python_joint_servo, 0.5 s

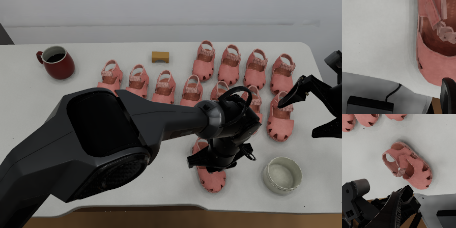R joints -14 94 -44 38 53 -11, 270 -256 226, 11 47 -88, -45 -76 -46, 96. L joints -60 142 -98 1 53 -74, 214 -87 92, -3 2 -100, 21 -98 -2, 16. Camera -8 24 712, 52 -1 -86, -3 -100 0
right.servo_j([-0.247, 1.648, -0.773, 0.661, 0.918, -0.190])
right.gripper.move(0.096)
left.servo_j([-1.049, 2.471, -1.712, 0.010, 0.920, -1.295])
left.gripper.move(0.016)

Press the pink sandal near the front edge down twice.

right.gripper.move(0.097)
left.servo_j([-1.070, 2.466, -1.679, 0.029, 0.875, -1.320])
